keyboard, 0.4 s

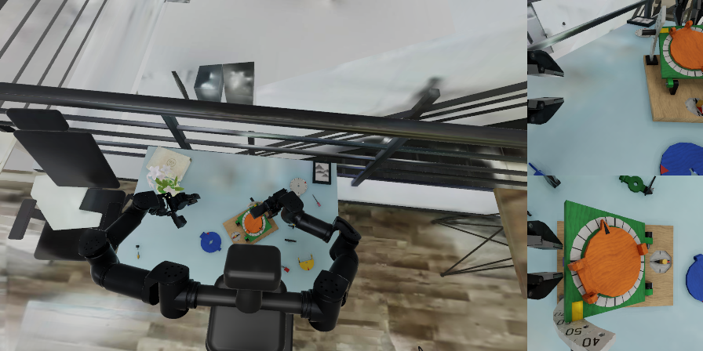R 45 1285 299, -19 97 -12, -52 0 86, 29. L -331 1258 369, 60 71 37, -61 70 -37, 26. Camera 1427, 2 93 37, 100 -2 0

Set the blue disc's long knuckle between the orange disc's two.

R> d65 r34 s18 j5 z2
